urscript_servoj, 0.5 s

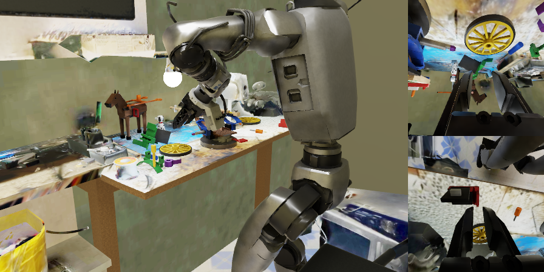R joints -87 -95 108 -15 -65 -49 11, 168 -255 64, 1 4 -100, -19 98 4, 14. L joints -68 80 -99 -45 74 22 -67, 249 165 80, 63 15 -76, -23 97 0, 30. Camera -363 749 302, 64 -71 -29, -74 -67 0
servoj([-1.5164, -1.6507, 1.8801, -0.2689, -1.1395, -0.8520, 0.1940]) # right
rq_move(213) # right
servoj([-1.1807, 1.3953, -1.7365, -0.7880, 1.2973, 0.3773, -1.1755]) # left
rq_move(162) # left

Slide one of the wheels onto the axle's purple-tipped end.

rq_move(208) # right
servoj([-1.0813, 1.3707, -1.7852, -0.7916, 1.4529, 0.4618, -1.2129]) # left
rq_move(160) # left
